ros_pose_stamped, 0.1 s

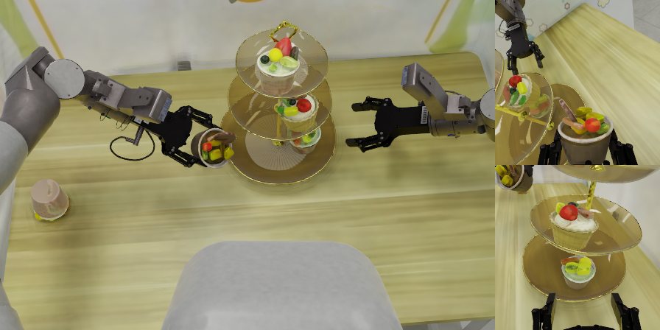R 569 -224 108, 29 85 -44, 95 -29 8, 70. L 504 53 168, -20 -81 -55, -83 44 -35, 56. Camera -79 27 1047, 52 -4 -85, -7 -100 0
right_pose: {position: {x: 0.5689, y: -0.2235, z: 0.1082}, orientation: {x: -0.669, y: -0.524, z: -0.443, w: 0.288}}
right_gripper: {position: 0.0697}
left_pose: {position: {x: 0.5040, y: 0.0531, z: 0.1681}, orientation: {x: 0.381, y: -0.793, z: 0.368, w: 0.300}}
left_gripper: {position: 0.0560}

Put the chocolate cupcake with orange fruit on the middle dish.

right_pose: {position: {x: 0.5689, y: -0.2234, z: 0.1079}, orientation: {x: -0.668, y: -0.524, z: -0.443, w: 0.287}}
right_gripper: {position: 0.0702}
left_pose: {position: {x: 0.5229, y: 0.0487, z: 0.1719}, orientation: {x: 0.427, y: -0.737, z: 0.409, w: 0.326}}
left_gripper: {position: 0.0155}
